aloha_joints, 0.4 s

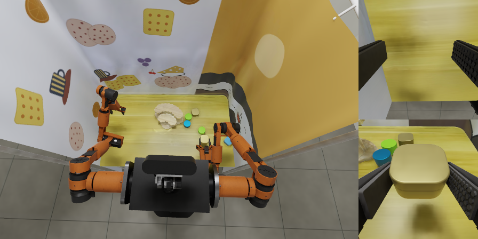R joints -43 101 95 114 12 -127 -1, 310 -205 133, 87 1 -50, 2 -100 1, 57. L joints -119 -87 105 -111 -12 138 -20, 455 405 218, 1 2 -100, -2 -100 -3, 73. Camera -14 -27 1377, 35 0 -93, 4 -100 1
[-2.078, -1.519, 1.831, -1.935, -0.216, 2.406, -0.342, 1.00, -0.744, 1.764, 1.651, 1.994, 0.204, -2.219, -0.014, 0.79]

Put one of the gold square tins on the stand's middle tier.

[-2.078, -1.519, 1.831, -1.935, -0.216, 2.406, -0.342, 1.00, -0.687, 1.772, 1.743, 2.031, 0.152, -2.219, -0.149, 0.22]
